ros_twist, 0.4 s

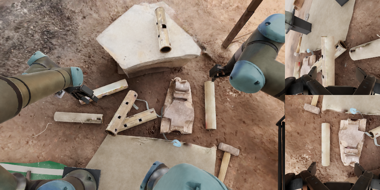R 473 -339 148, 0 0 -100, 0 100 0, 87. L 389 246 -23, -35 -65 -67, 4 71 -70, 87. Camera 161 -45 796, 33 5 -94, 8 -100 -2

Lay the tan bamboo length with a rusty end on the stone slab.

right_twist: {linear: {x: 0.012, y: 0.226, z: 0.033}, angular: {x: 0.00, y: 0.00, z: 0.00}}
right_gripper: {position: 0.088}
left_twist: {linear: {x: -0.033, y: -0.165, z: -0.081}, angular: {x: 0.24, y: 0.04, z: -0.12}}
left_gripper: {position: 0.087}
